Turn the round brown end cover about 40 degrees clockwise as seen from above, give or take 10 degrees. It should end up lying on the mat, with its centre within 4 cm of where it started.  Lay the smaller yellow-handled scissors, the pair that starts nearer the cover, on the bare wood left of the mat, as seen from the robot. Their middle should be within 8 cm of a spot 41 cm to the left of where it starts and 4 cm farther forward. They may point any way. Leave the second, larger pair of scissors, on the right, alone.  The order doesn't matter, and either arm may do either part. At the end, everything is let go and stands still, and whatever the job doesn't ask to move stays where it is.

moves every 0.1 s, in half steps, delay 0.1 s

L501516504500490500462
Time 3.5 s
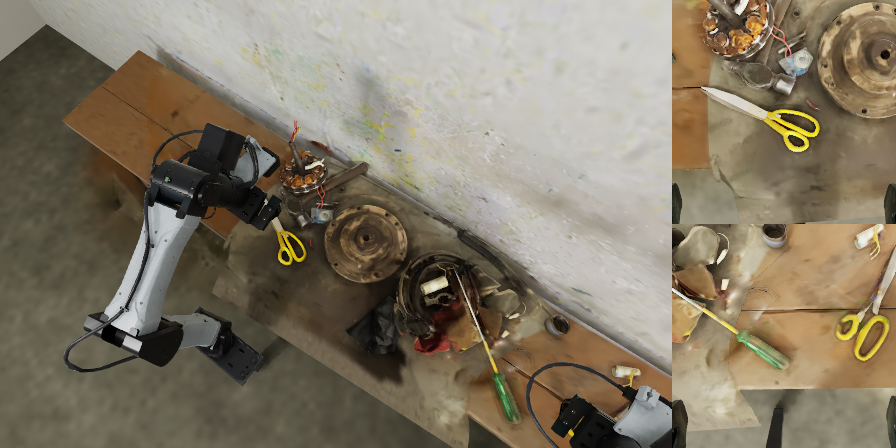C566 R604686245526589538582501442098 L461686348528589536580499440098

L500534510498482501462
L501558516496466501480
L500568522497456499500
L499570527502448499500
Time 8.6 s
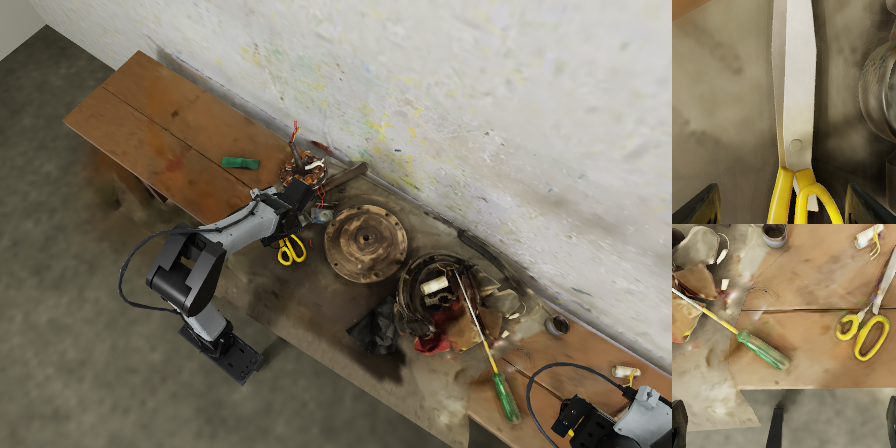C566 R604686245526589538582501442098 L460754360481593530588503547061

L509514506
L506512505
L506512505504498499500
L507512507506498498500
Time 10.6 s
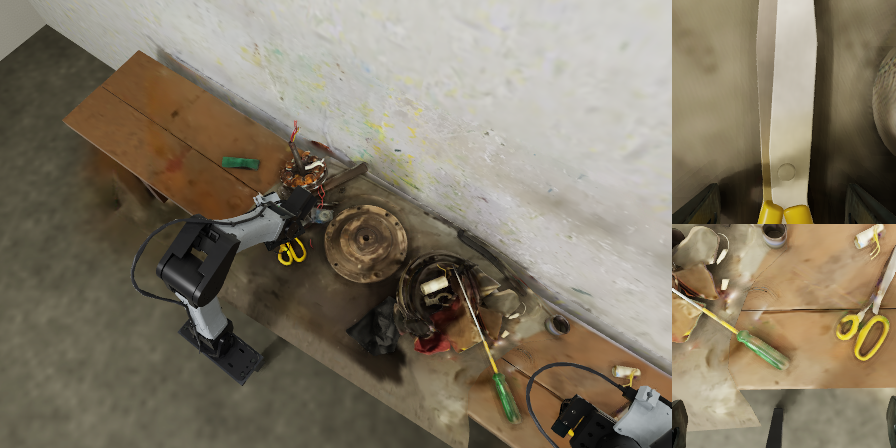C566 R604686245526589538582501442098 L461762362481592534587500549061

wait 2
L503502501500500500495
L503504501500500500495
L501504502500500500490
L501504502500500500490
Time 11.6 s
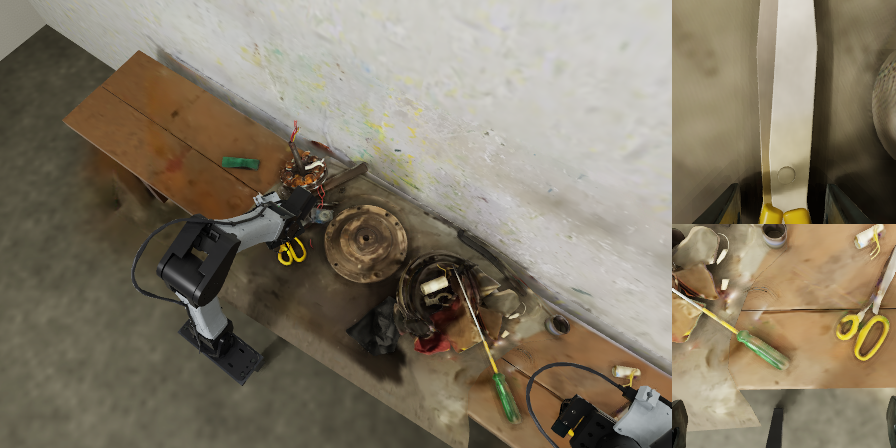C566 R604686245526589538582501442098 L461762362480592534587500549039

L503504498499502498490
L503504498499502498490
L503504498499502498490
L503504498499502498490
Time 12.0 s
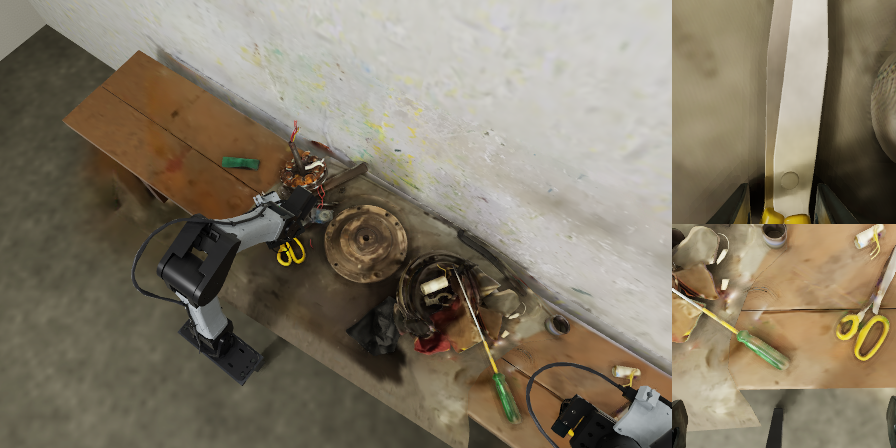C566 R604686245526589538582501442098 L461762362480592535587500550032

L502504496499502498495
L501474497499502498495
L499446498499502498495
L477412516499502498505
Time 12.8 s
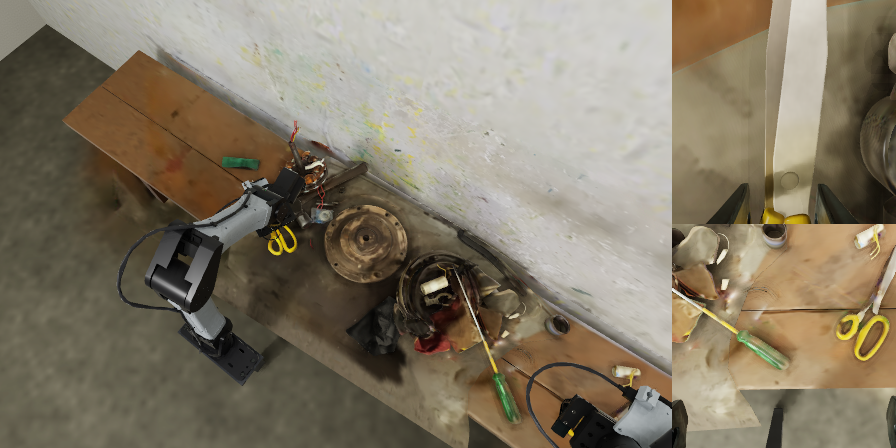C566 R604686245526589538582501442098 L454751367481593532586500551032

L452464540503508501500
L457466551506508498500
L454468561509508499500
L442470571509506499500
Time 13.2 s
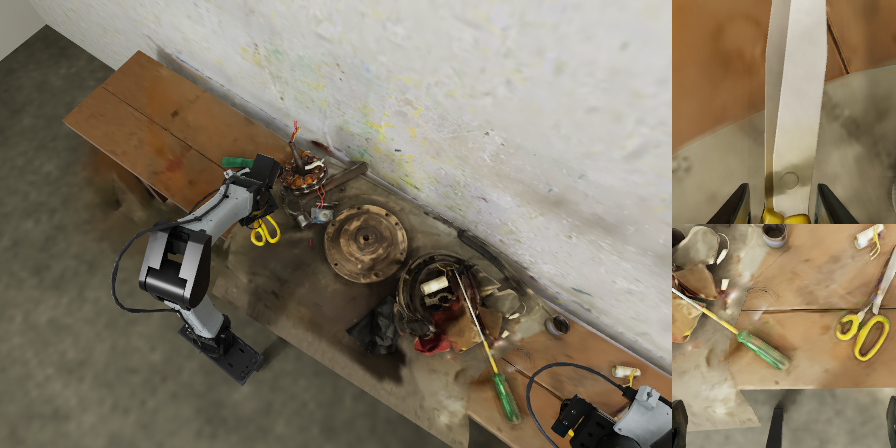C566 R604686245526589538582501442098 L444749372480593529586502550032

L451472563509504499500
L454470568512506499500
L452468572512508499500
L442468581513506498500
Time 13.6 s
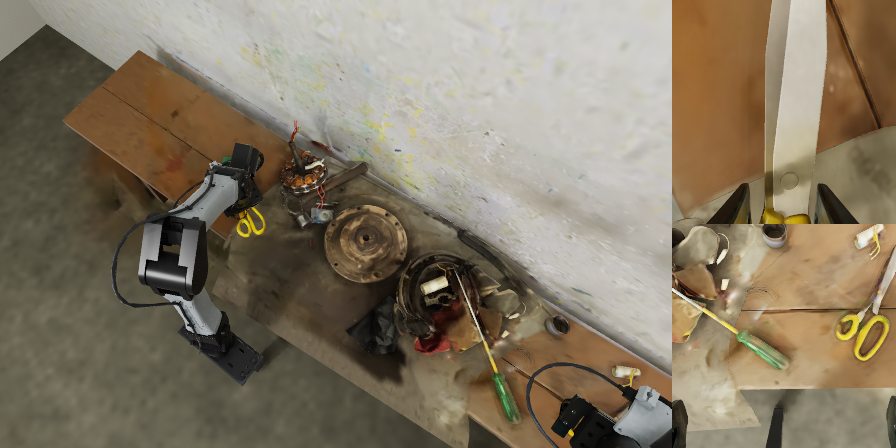C566 R604686245526589538582501442098 L434750378480594527586504550032

L451466570513504498500
L451466570514506500500
L449466571513506501500
L439466581513506501500
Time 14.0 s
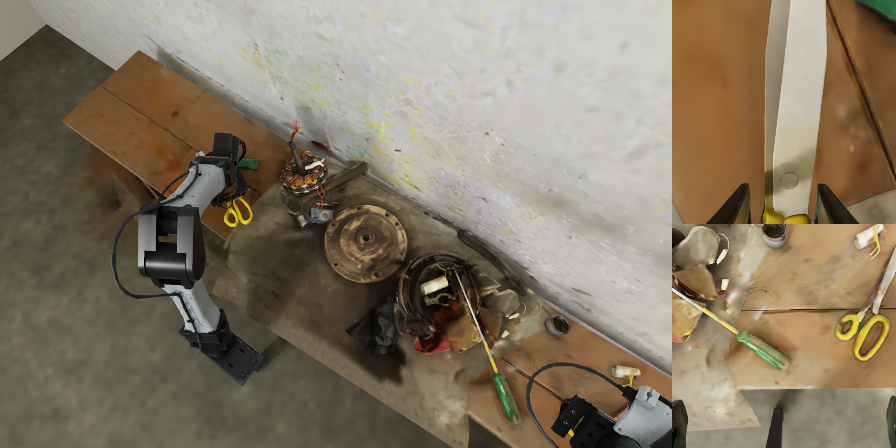C566 R604686245526589538582501442098 L426750386481594527587503550032

L445466569513504501500
L442468564512504499500
L443468566510506500500
L436468576510506500500
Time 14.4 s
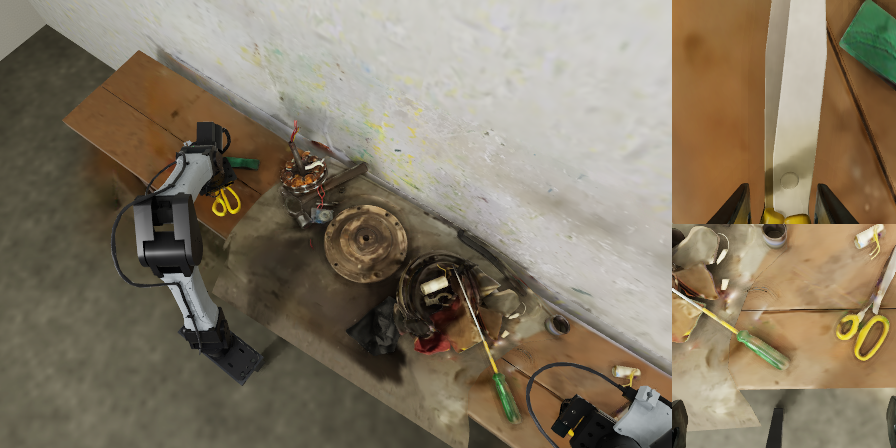C566 R604686245526589538582501442098 L417750394482594528587502550032

L445468562511504502500
L445468557508504502500
L443468558508504502500
L433466572508504502500
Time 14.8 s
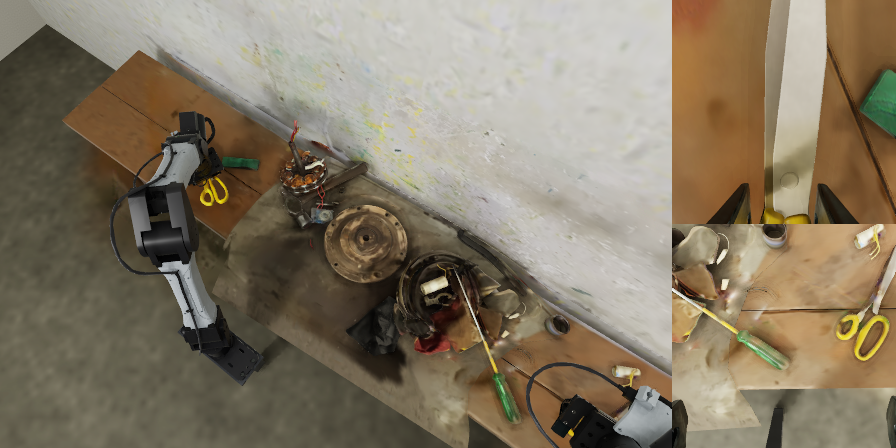C566 R604686245526589538582501442098 L408750402482594529587501549032

L442468557508502502500
L441470552508502502500
L441470552506504501500
L432470566508504502500
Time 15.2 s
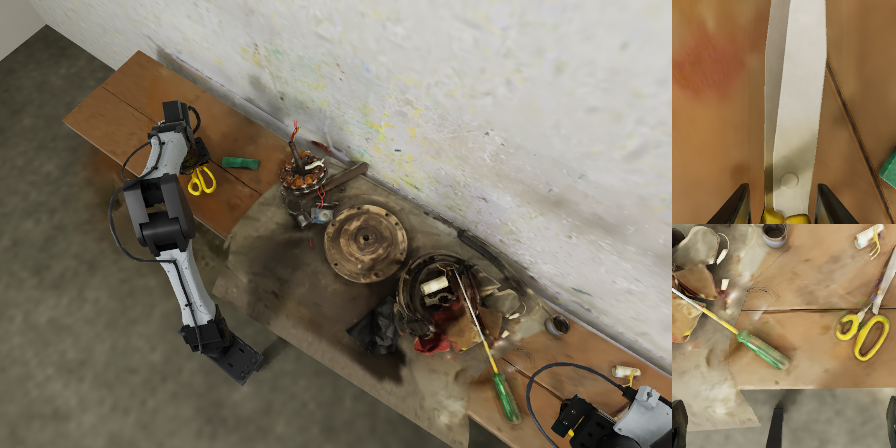C566 R604686245526589538582501442098 L398750409482594529587501549032

L441470552508502502500
L443486544507502503500
L446498545
L442506557507504503500
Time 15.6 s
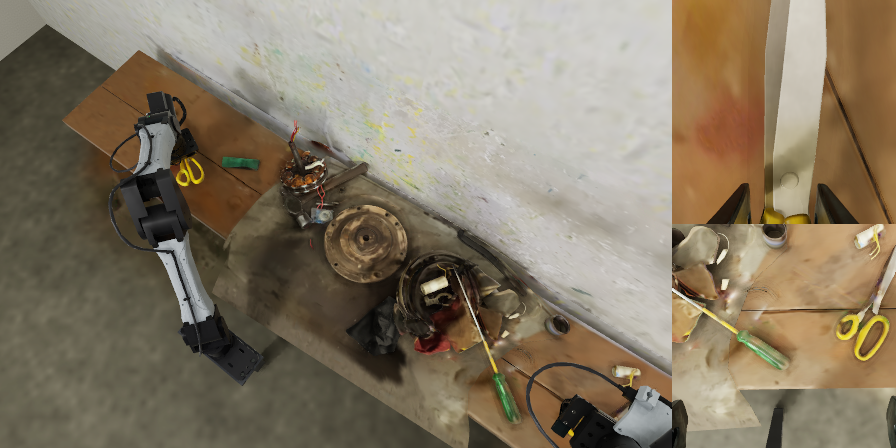C566 R604686245526589538582501442098 L389751417482594530587501549032

L450502544506502501500
L467506525506502501500
L481504515507502503500
L489504520509502503500
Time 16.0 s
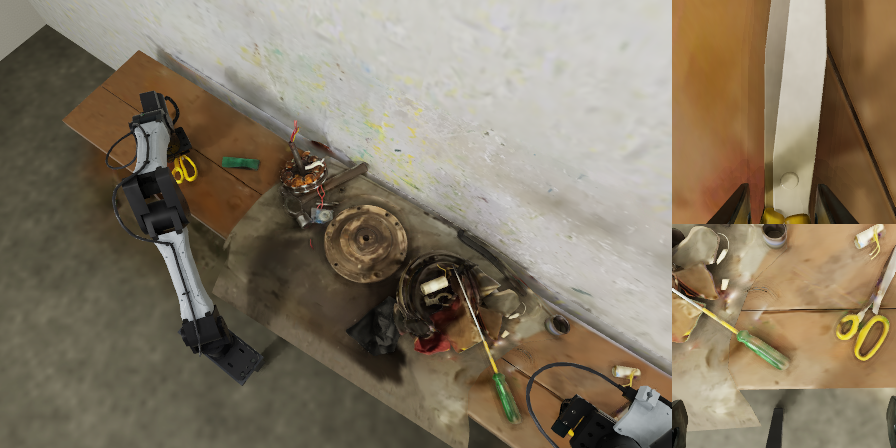C566 R604686245526589538582501442098 L383757421483594528587501549032

L490510521509502503500
L490508521509502503500
L489506520509500503500
L488502521509500503500
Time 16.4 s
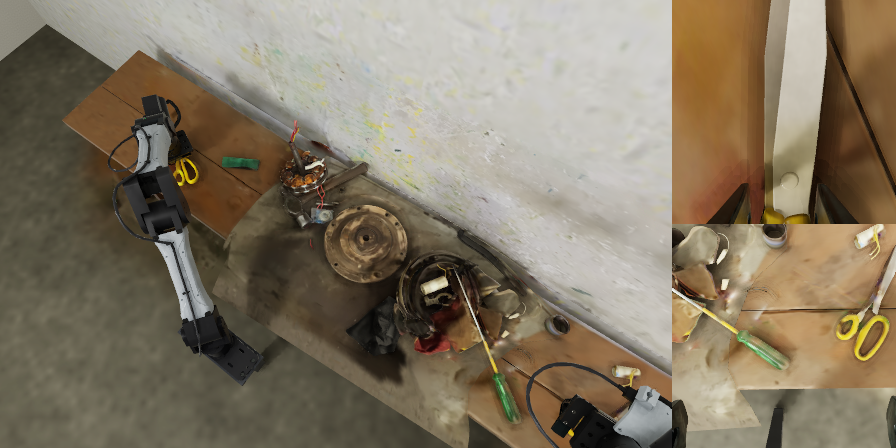C566 R604686245526589538582501442098 L383761422483594529588501548032

L488502518509500503500
L488504518508500502500
L489504515508500502500
L489506515508500502500
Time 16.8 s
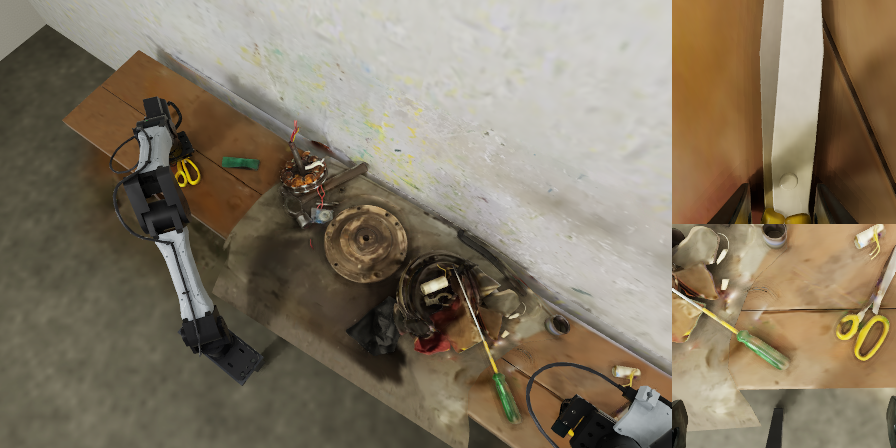C566 R604686245526589538582501442098 L382762423483594530588501548031

L489506515508500502500
L487506513506500501500
L487506513506500501500
L487506513506500501500
L487506513506500501500
L487506513506500501500
L489506512506500501500
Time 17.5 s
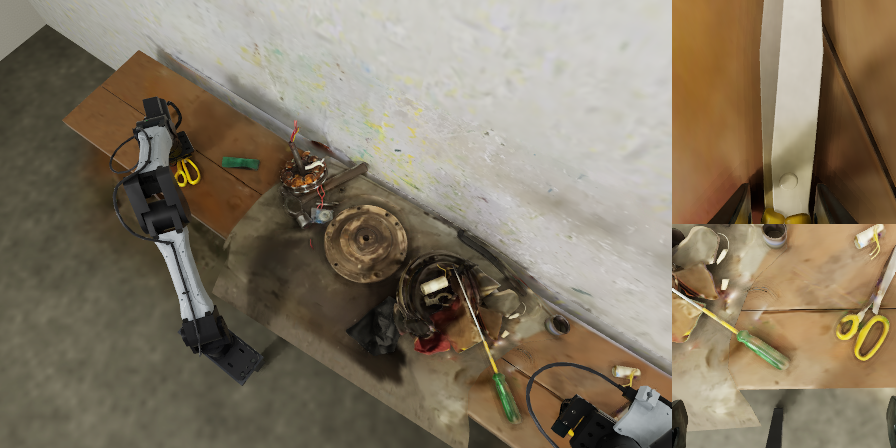C566 R604686245526589538582501442098 L382762423483594530588501548031

L489506512507498503500
L489506512507498503500
L491506511
L495506506
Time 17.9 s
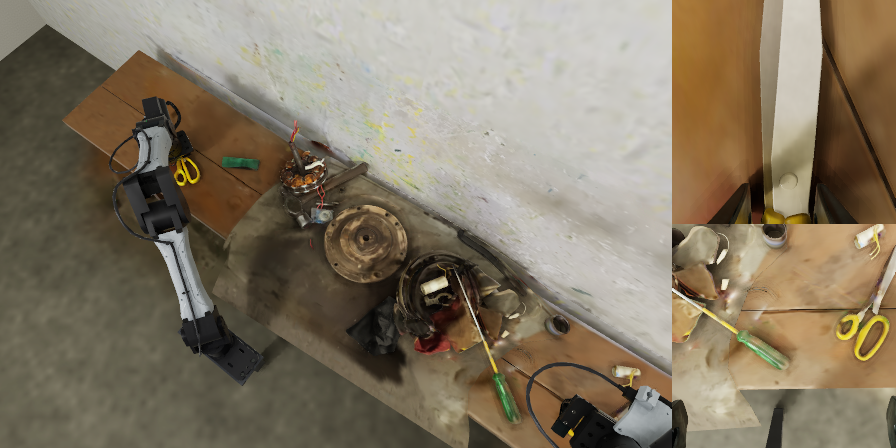C566 R604686245526589538582501442098 L382762424483593532588500548031

L496506501
L498506497
L501506494
L500508493
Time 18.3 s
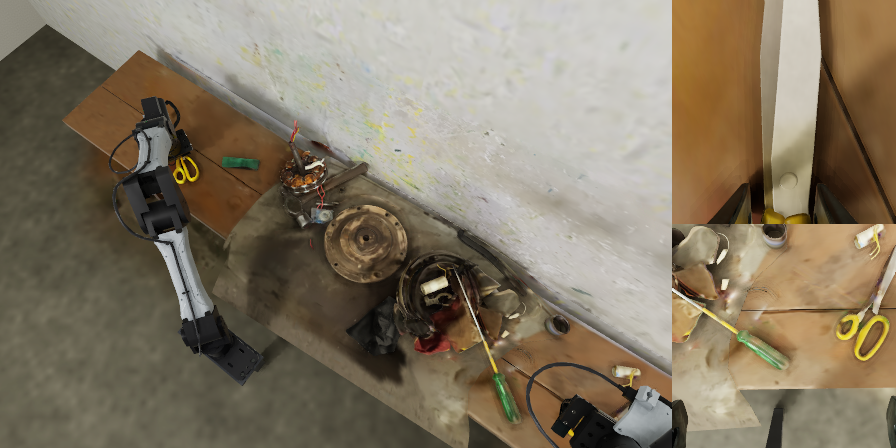C566 R604686245526589538582501442098 L381762425482592534588499548031

L500506493
R486508512499492496500 L502506492496500498519
R472514526499482491500 L502506492496500498519
R455522543499472484500 L502492489494500499512
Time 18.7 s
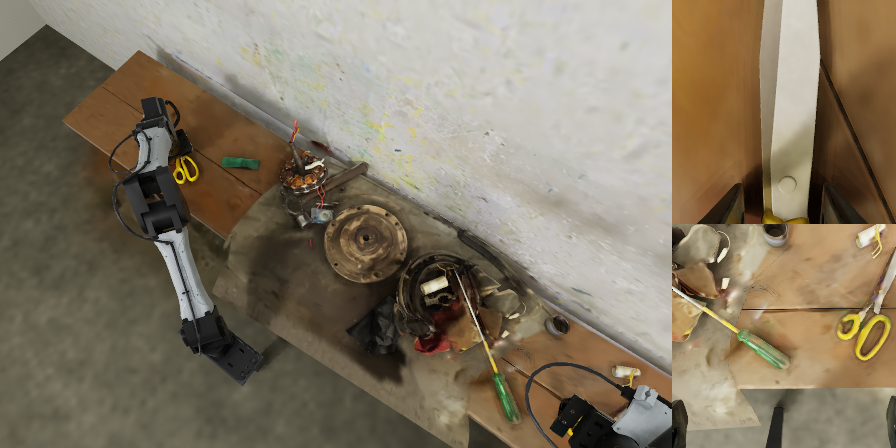C566 R603688245525589538583501444098 L381762426482592535588499548043

R447518553500466476500 L504476485492500498500
R465508544501474477500 L504474485492500498500
R475504541503476476500 L511446480494500499500
R482504541503478476500 L519418475
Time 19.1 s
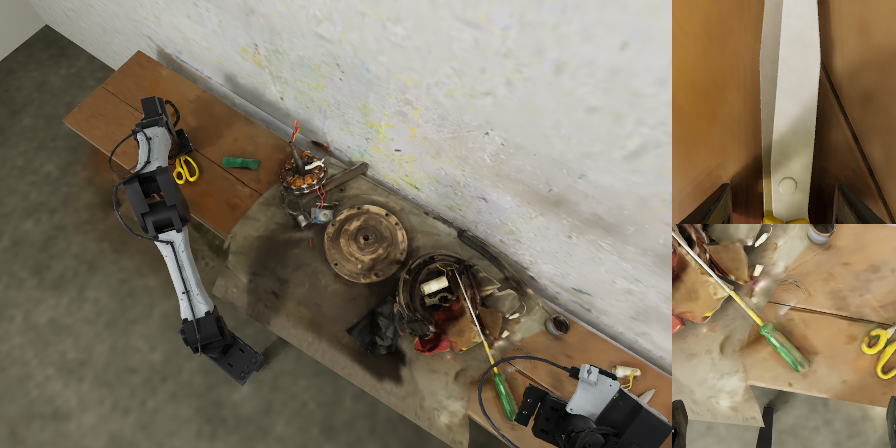C566 R593692252523589540592494460098 L381762426482592534588499548049

R473512543503476476500 L528392471
R479504534504482481500 L526390475
R481502535504482481500 L542380469503508501500
R480502538505480479500 L554376463506516498500
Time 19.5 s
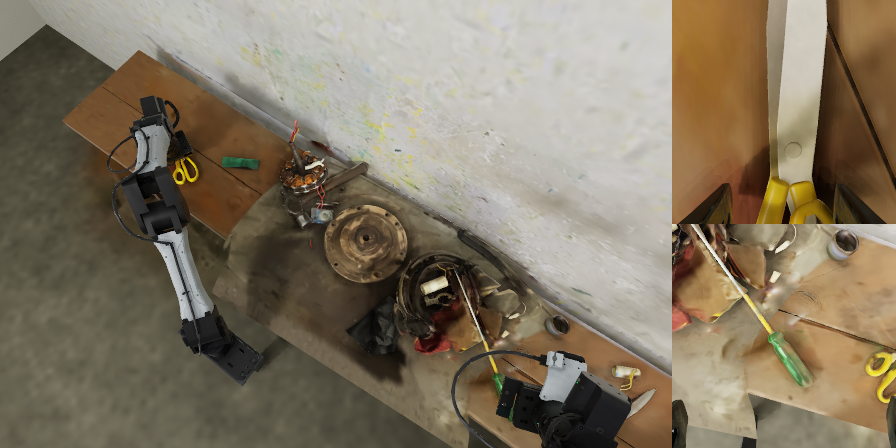C566 R588696257525587542595487472098 L382760421484594529588500548049

R468508546504474478500 L573374455506524498500
R478504535505482482500 L565380475512524499500
R479500536505482482500 L572390477513528498500
R478502539506480481500 L576406470512530497500
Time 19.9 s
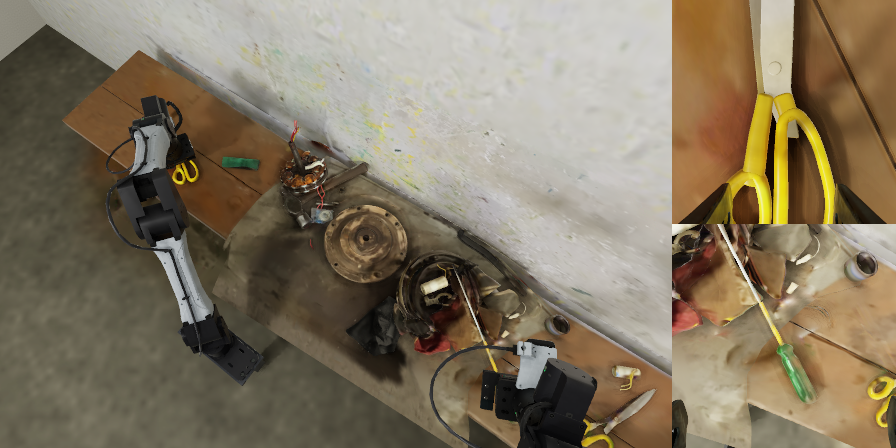C566 R582699263525586544597480485098 L389753414488596527591500541049

R467508544505476479500 L584416457509534496500
R477506537505482482500 L571414476512528497500
R478502539505482482500 L572408482517530496500
R476504543504480481500 L576410477517532496500
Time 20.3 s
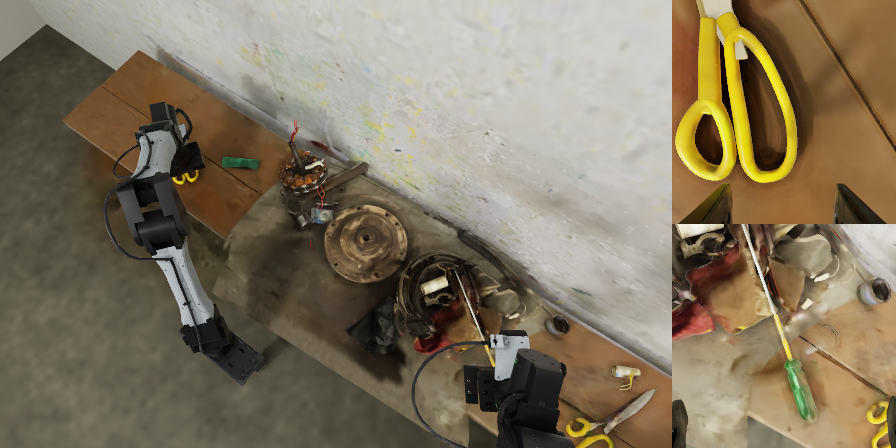C566 R577701267525584547596473497098 L398751406495597525595498530049

R468514549501474480500 L585416458514534495500
R477514540501480484500 L571418473515530497500
R477512540503482483500 L573418476517530496500
R473510543505480482500 L573420472515532494500
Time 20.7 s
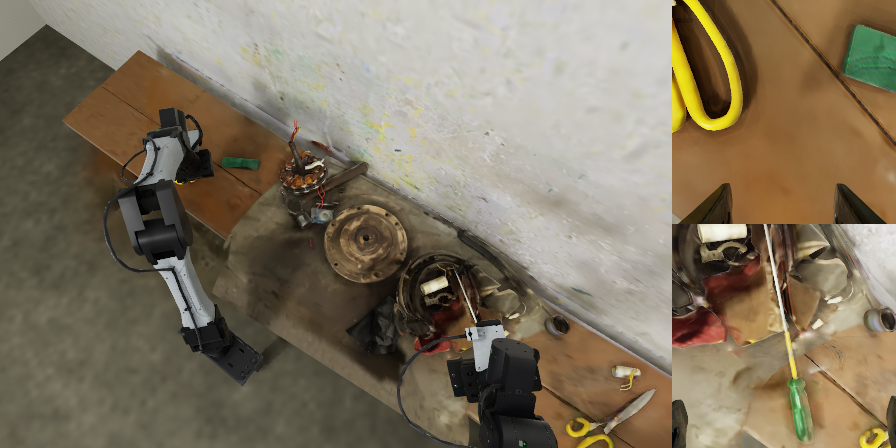C566 R571704273525583550594467509098 L408748399501597524598495517049

R464514549504474481500 L584424457513534494500
R475512541501480484500 L572424467513528494500
R475510544503480483500 L574424466514530493500
R471510546503478483500 L577428460512530492500
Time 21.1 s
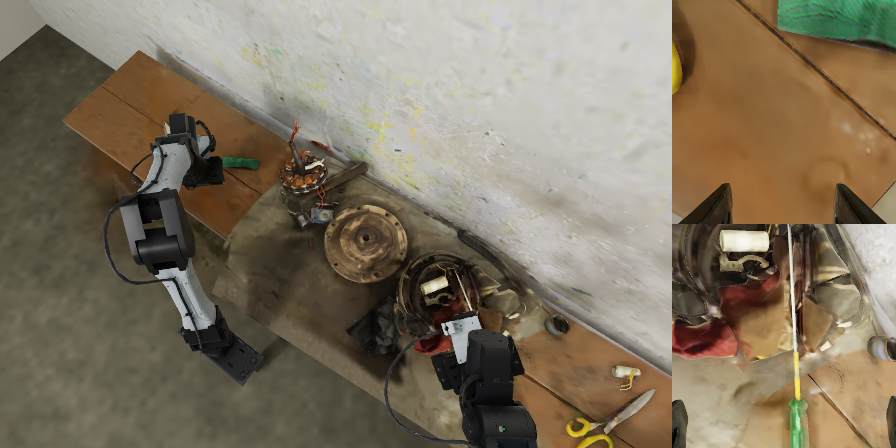C566 R566707278524582552590461521098 L417746393507597524600492504049

R462514550504474481500 L586432448509534492500
R472512541503480483500 L575432461512528492500
R472512541503480483500 L575434458510530490500
R469512543503478483500 L575436451509530492500
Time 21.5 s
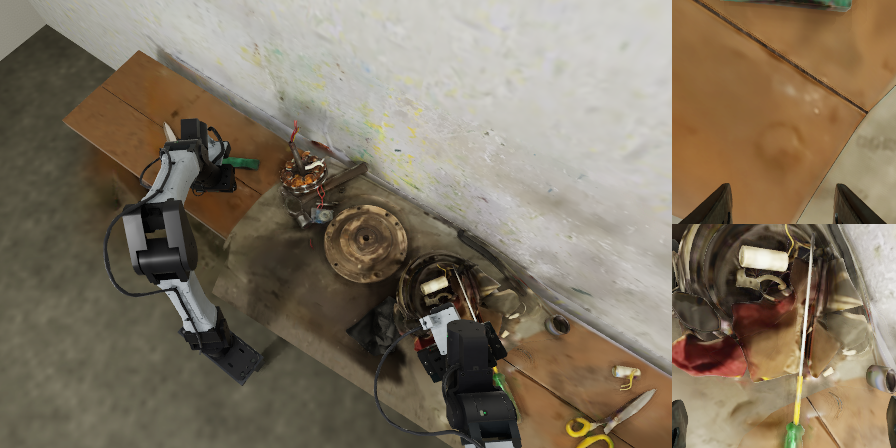C566 R560710283522581554583455532098 L427744386513597523599489491049

R461516549502474482500 L584436442508534490500
R469512540501480484500 L572438453509528492500
R471512542503478483500 L573438450508528490500
R467510544505478482500 L575442446506530491500
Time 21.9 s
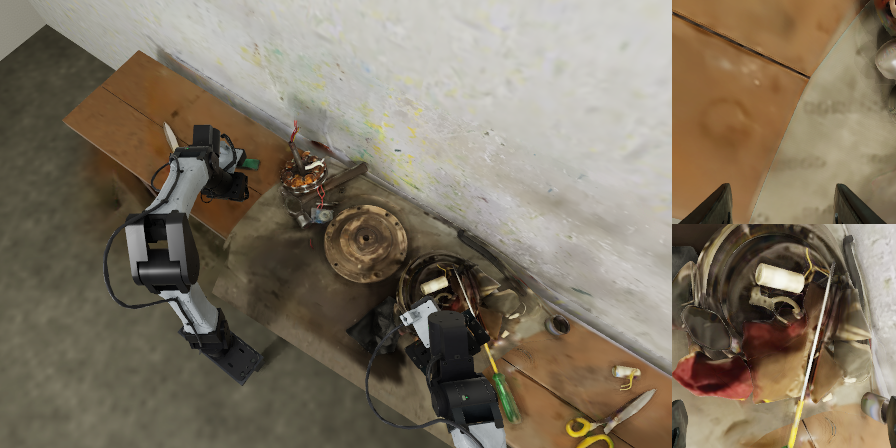C566 R554713288521580556576451543098 L436741379519596520597486478049

R460512552505472482500 L585442437505534489500
R466510543504478485500 L573442447506528488500
R467508544504478485500 L574444452506528488500
R464504547506476484500 L579446453506528488500
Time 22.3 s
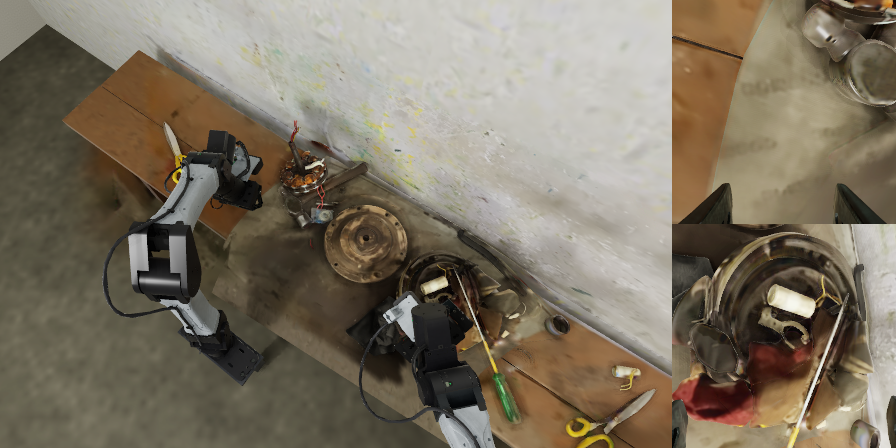C566 R549717293519580557566446553098 L446740373524596516592483466049

R457506554505472482500 L593448448504534488500
R465500548505478487500 L579448456505528489500
R465494551508478487500 L577450464506526488500
R461494553508476487500 L582450471506526488500
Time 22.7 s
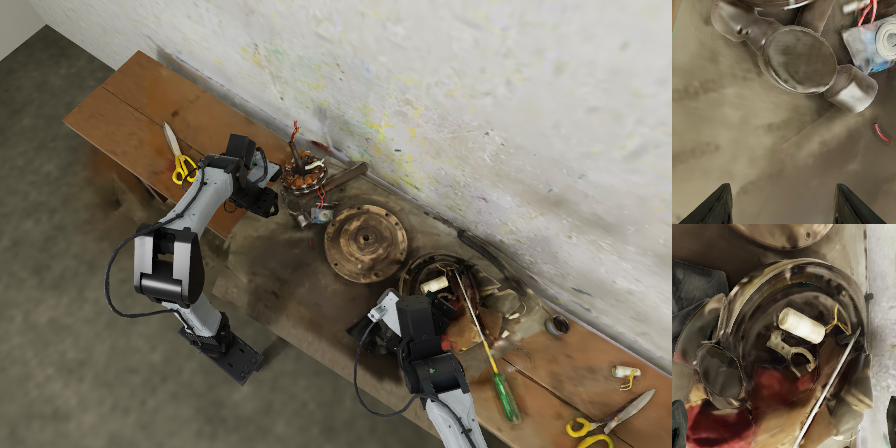C566 R544722298517580557555444562098 L457739368528595511586480453049

R453498559509472484500 L597450472505532487500
R461498549508478487500 L581450481505526487500
R462502548507478485500 L581454495504526485500
R462502550507476485500 L585460504503526486500
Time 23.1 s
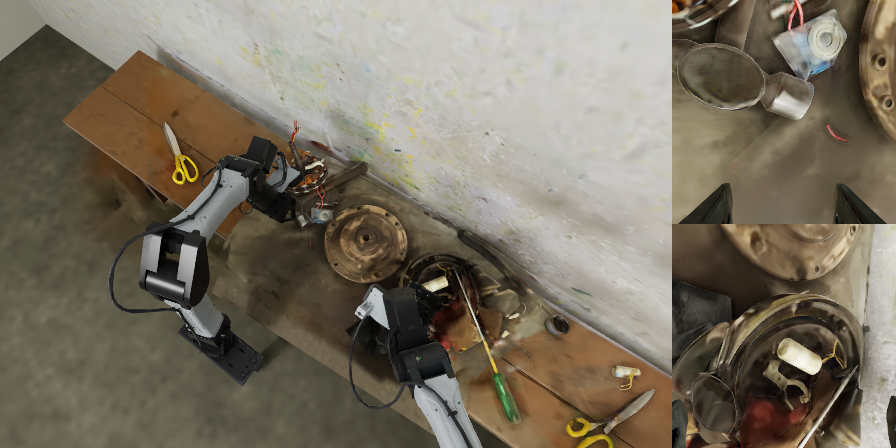C566 R538725303515580559543441568098 L469738364532594506579477442049

R456506559507472485500 L599462507501532487500
R464504549506476488500 L585460500503528486500
R464506547506476488500 L583460501503528486500
R461508549506474488500 L583460504501528487500
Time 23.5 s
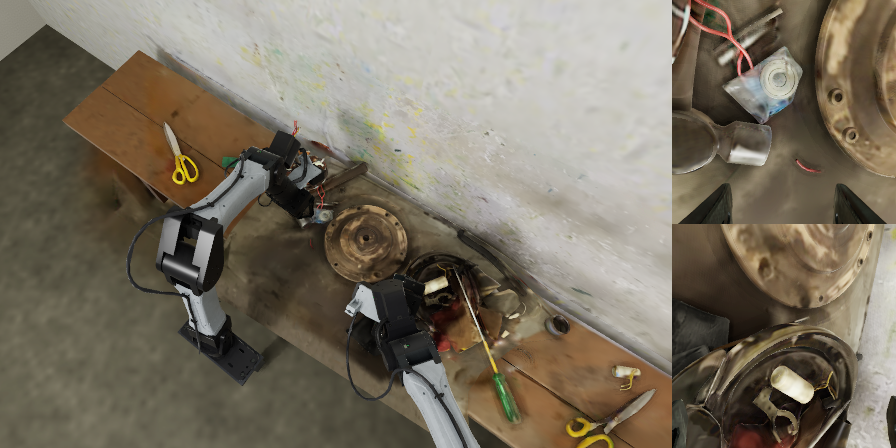C566 R534728308514579560531439573098 L480739367535594501570474434049

R452516554505470487500 L597460511501532487500
R458514548505474489500 L583462501501528487500
R460518544505472489500 L581464495500528486500
R461518546505472489500 L580466496498526487500
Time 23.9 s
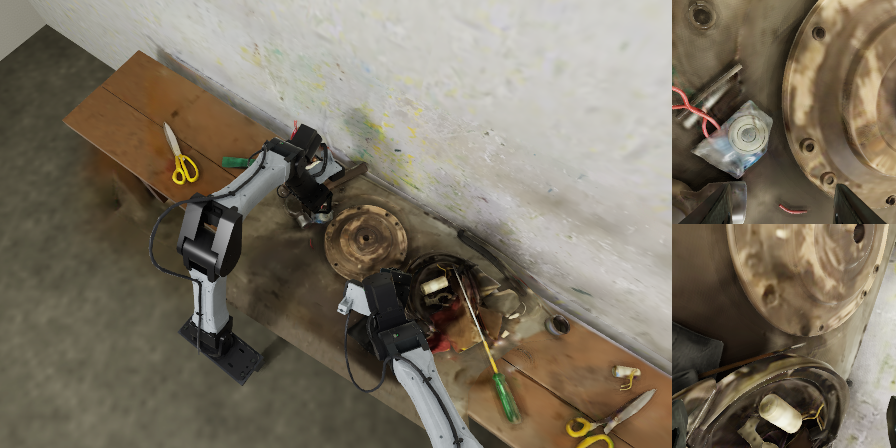C566 R529733314512579560517439577098 L492741370537593496561472426049

R456522549505470489500 L590470504498528487500
R460518544504474492500 L580470496499526488500
R464522539504480495500 L563476486498518489500
R467522537506486498500 L547478484499510491500
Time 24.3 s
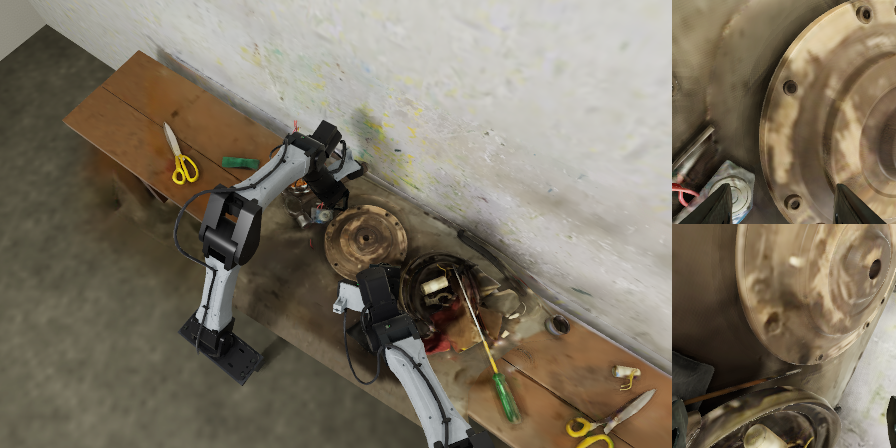C566 R526738318510579560505439579098 L503744373539592490552470420049

R468522539507490500500 L544478489502506492500
R471522535507492503500 L544478494503506491500
R471514532507494503500 L544472497503504491500
R474506530507496503500 L540468499505504489500
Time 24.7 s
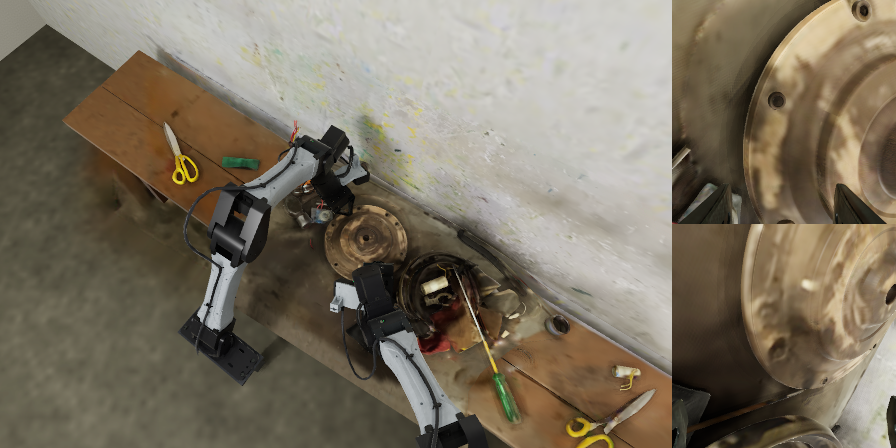C566 R524744321509579561501439579098 L506748372538592487550468419049

R476504529507496503500 L539464500505502489500
R477504526505496504500 L538464498505502489500
R478510525505496504500 L538464498503502491500
R477510523505496504500 L538466498503502491500
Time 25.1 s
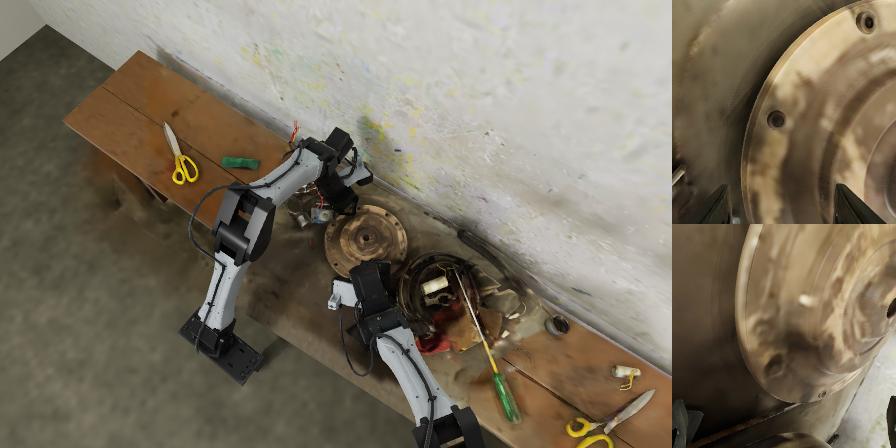C566 R523746323509578561500438579098 L508750372538592487549468419049

R480506521505496504500 L534462496503502491500
R481500518505496504500 L528458495503502491500
R482494517505496504500 L525454495503502491500
R481494515505498504500 L525452495503502491500
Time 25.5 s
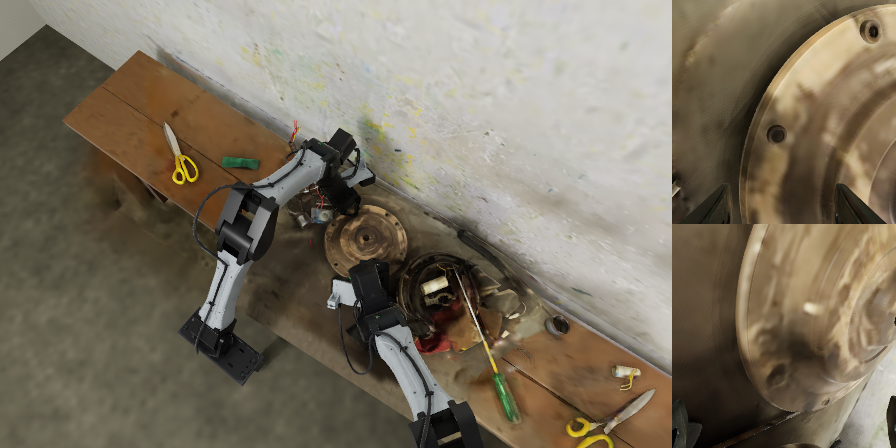C566 R523747324508578561500438579098 L510751373538592487549468419049

R483496514 L525452495503502491500
R485496513 L525452495503502491500
R490500507 L522458492503502491500
R497500502 L512468492503502493500
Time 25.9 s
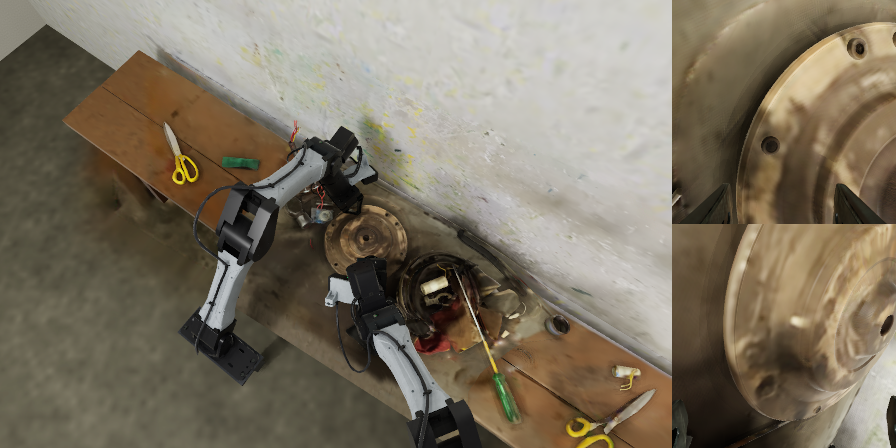C566 R521747326507577563500437577098 L512749373540591488548468419049

L504474495
L499476498
L497478499
L498482501
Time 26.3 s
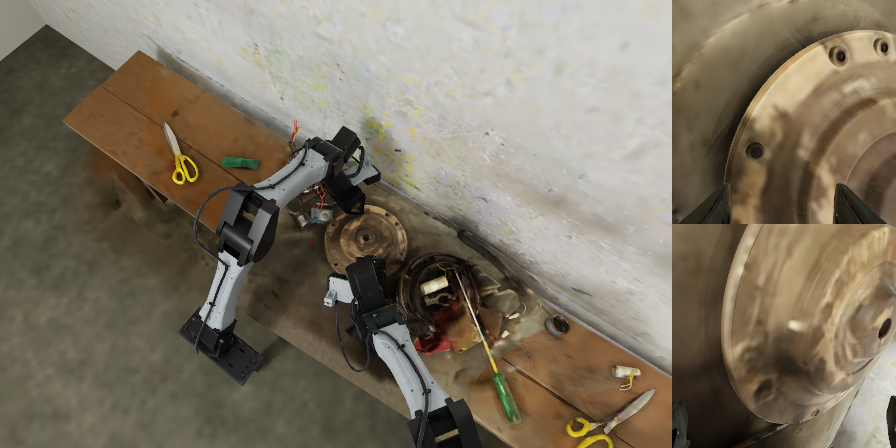C566 R520747326507577563500437577098 L513747373542590488547467418049

L497492499
L497502499
L497508499
L496508498
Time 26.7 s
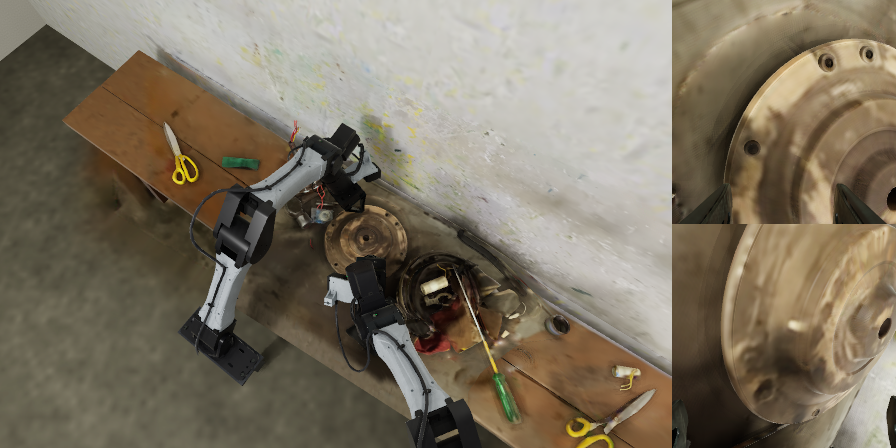C566 R520747326507577563501437577098 L514745373543590489547468418049

L497508499
L497508499
L497508499
L497508499
L497508499
L497506499
L500506500
L500504500
L500504500
L498504501
R492504506 L492508506498500501495
R480506514 L484510509498500501495
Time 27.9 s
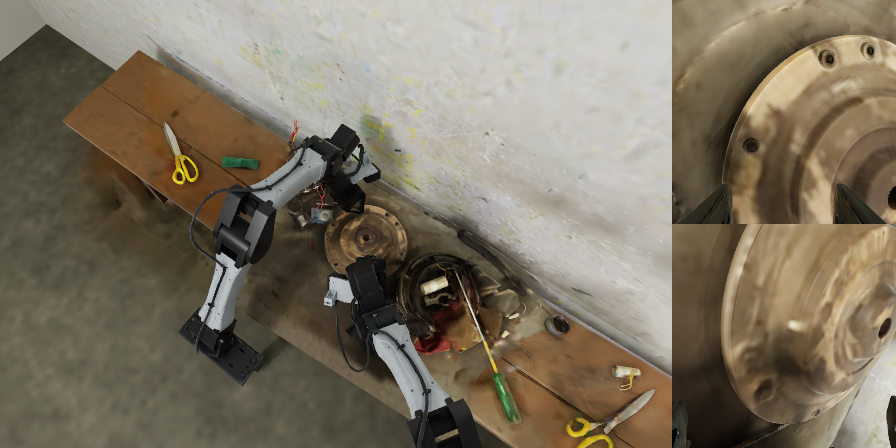C566 R520747326507577563501437577098 L513745372543590489547468418049

R482516512 L487518506498500501490
R490528507 L489524505498502501490
R501536502 L493530505500502500490
R506538505 L496532505500502500490
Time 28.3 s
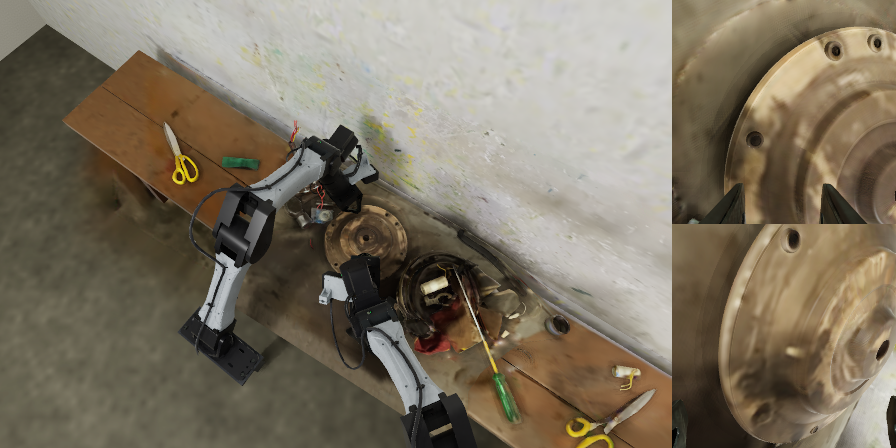C566 R517748328505577563500436577098 L512746372542590488547467418035

R506538508 L499534506500502500490
R507538507 L501534509502502499490
R508534509 L501536509502502499490
R510530510 L500540507500500500490
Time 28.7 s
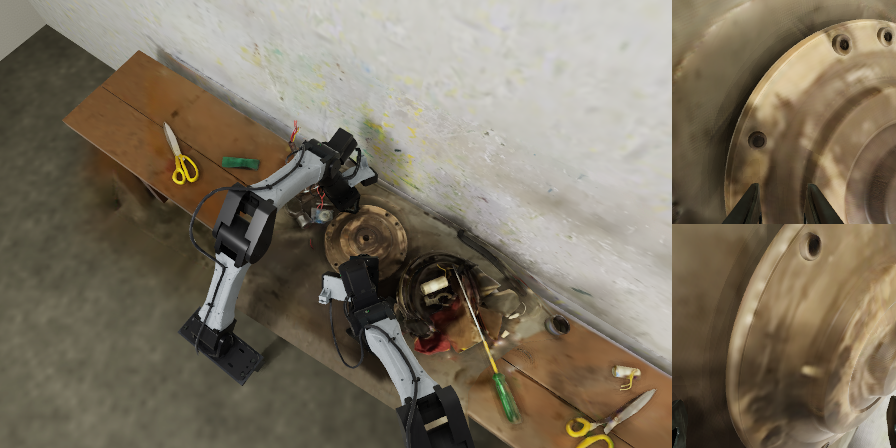C566 R517753329505577563500437577098 L512749372542590488547467418020

R509522513 L500540507500500500491
R509518516 L500538507500500500493
R509518516 L502534503
R509518516 L503532498
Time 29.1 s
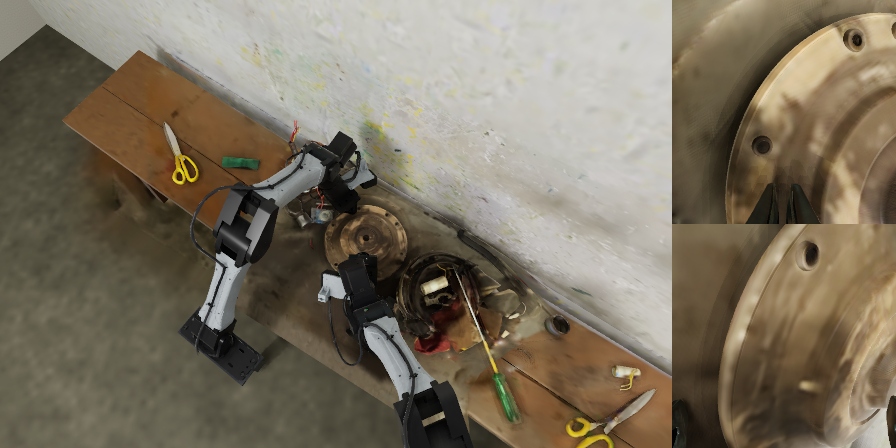C566 R516754331505576564500435576098 L512752372542590488547467418007

R510520515 L506532491
R512520514495500496500 L509532484
R515520511494500495500 L508532480
R518518509492500496500 L508536470
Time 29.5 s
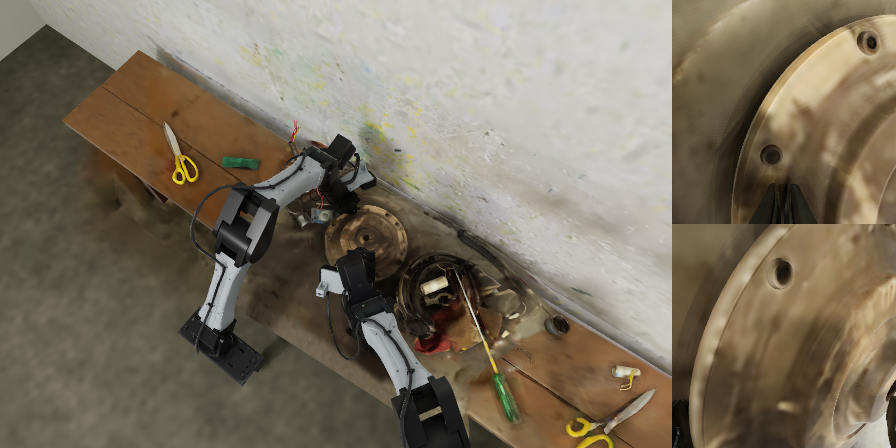C566 R515754334505575566501434575098 L512754373544589491547468418006

R519518514492500496500 L508544463496502505500
R520518518492500496500 L509552457493504507500
R521514520492500496500 L509556453491504508500
R520510522 L507562447488506511500
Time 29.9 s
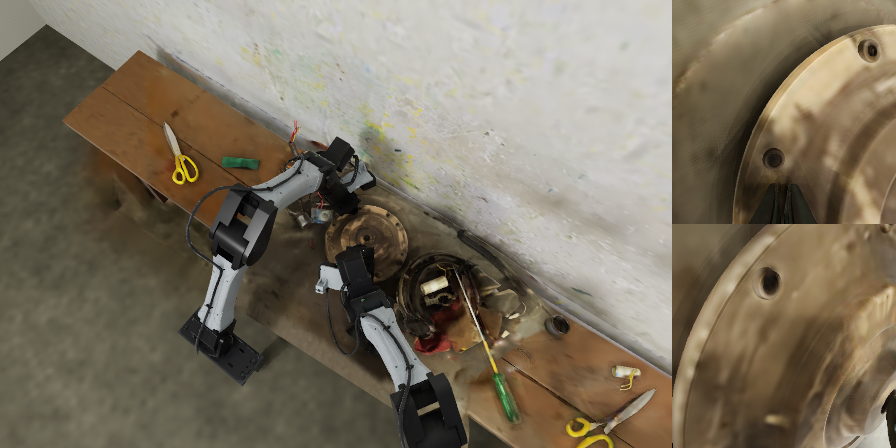C566 R514754336505577564500436577098 L513754373547588495548470417006

R522504521 L503564444486506512500
R521498520 L499566442484506516500
R520492518 L495566440482506517500
R520486518 L493566440481506518500
